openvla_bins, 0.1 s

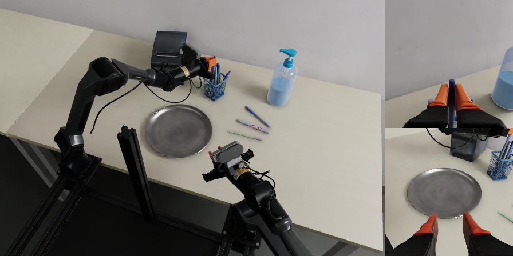R 75 77 984, -43 -43 79, 87 -43 24, 30. L 79 -262 1234, 79 -43 45, 62 58 -53, 8. Camera 1019, 0 -60 -80

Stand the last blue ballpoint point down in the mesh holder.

128 128 128 128 128 128 77 128 132 131 127 128 129 15
